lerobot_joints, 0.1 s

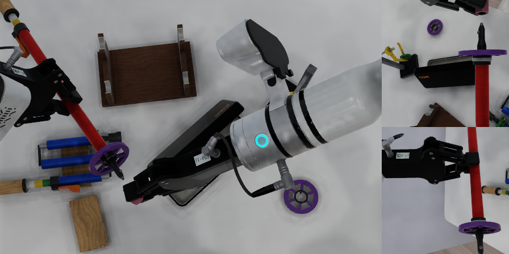R joints 34 110 -93 -89 -94 -84 211, 266 62 242, -12 86 -50, -1 -51 -86, 14. L joints -51 -83 101 60 92 87 309, 398 138 202, 1 -50 -87, -50 75 -43, 15. Camera 152 22 924, 25 -4 -97, -16 -99 0
{"right_j1.pos": 33.9, "right_j2.pos": 109.7, "right_j3.pos": -93.4, "right_j4.pos": -88.8, "right_j5.pos": -94.4, "right_j6.pos": -84.5, "right_j7.pos": 210.9, "right_grip.pos": 23, "left_j1.pos": -50.6, "left_j2.pos": -83.0, "left_j3.pos": 101.3, "left_j4.pos": 59.7, "left_j5.pos": 92.1, "left_j6.pos": 86.9, "left_j7.pos": 309.5, "left_grip.pos": 24}

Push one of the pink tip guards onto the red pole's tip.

{"right_j1.pos": 34.5, "right_j2.pos": 109.8, "right_j3.pos": -93.3, "right_j4.pos": -87.8, "right_j5.pos": -94.2, "right_j6.pos": -84.3, "right_j7.pos": 211.1, "right_grip.pos": 0, "left_j1.pos": -50.6, "left_j2.pos": -83.0, "left_j3.pos": 101.3, "left_j4.pos": 59.7, "left_j5.pos": 92.1, "left_j6.pos": 86.9, "left_j7.pos": 309.5, "left_grip.pos": 0}
